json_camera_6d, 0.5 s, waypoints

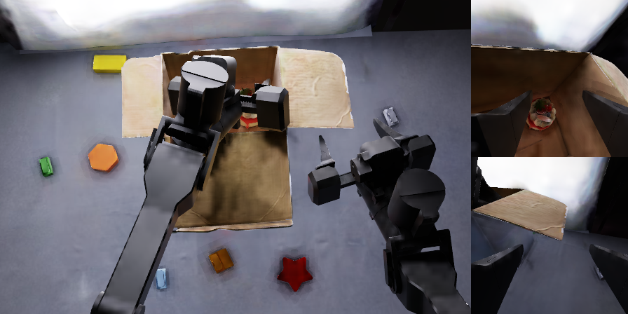R 176 -35 809, -29 -76 58, 95 -30 8, 86. L 17 -117 831, 41 -53 74, 91 15 -39, 65. Camera 893, 0 -29 -96
{"right": {"position": [0.176, -0.035, 0.809], "rotation": [-0.112, -0.571, -0.813, 0.951, -0.299, 0.078], "gripper": 0.086}, "left": {"position": [0.017, -0.117, 0.831], "rotation": [-0.099, -0.832, -0.546, 0.906, 0.152, -0.395], "gripper": 0.065}}

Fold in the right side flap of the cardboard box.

{"right": {"position": [0.176, -0.053, 0.812], "rotation": [-0.110, -0.557, -0.823, 0.951, -0.299, 0.075], "gripper": 0.086}, "left": {"position": [0.017, -0.115, 0.808], "rotation": [-0.066, -0.820, -0.569, 0.927, 0.161, -0.339], "gripper": 0.086}}
